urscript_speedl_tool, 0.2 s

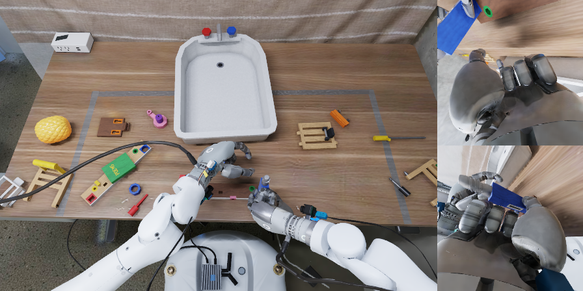R 121 796 258, 0 37 93, 100 -8 3, 12, tips -43 -153 229, -47 -179 233, -20 -142 134, 1 -143 131, 21 -149 123. L 81 755 325, 63 78 -3, -15 16 98, 34, tips -67 144 220, -66 187 220, -32 149 122, -11 151 120, 9 156 112. Camera 845, -1 89 46, 100 1 0

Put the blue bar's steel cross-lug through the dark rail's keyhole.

speedl(in_tool([0.002, -0.002, 0.000, -0.21, -0.04, 0.10]), a=5) # right
rq_move(255) # right
set_thumb([0.000, 0.000, 0.000]) # right
set_index([0.000, 0.000, 0.000]) # right
set_middle([0.000, 0.000, 0.000]) # right
set_ring([0.000, 0.000, 0.000]) # right
set_little([0.000, 0.000, 0.000]) # right
speedl(in_tool([0.000, 0.000, 0.000, 0.00, 0.00, 0.00]), a=5) # left
rq_move(157) # left
set_thumb([0.000, 0.000, 0.000]) # left
set_index([0.000, 0.000, 0.000]) # left
set_middle([0.000, 0.000, 0.000]) # left
set_ring([0.000, 0.000, 0.000]) # left
set_little([0.000, 0.000, 0.000]) # left
